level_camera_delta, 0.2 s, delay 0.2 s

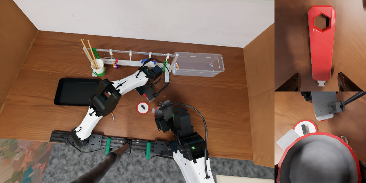R 136 695 132, -28 77 58, 90 0 44, 76. L 41 845 320, -4 100 8, -76 2 -64, 40. Camera 871, 1 94 34, 100 -1 0

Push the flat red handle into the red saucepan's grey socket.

R500500500500500500458 L497511500498499502499
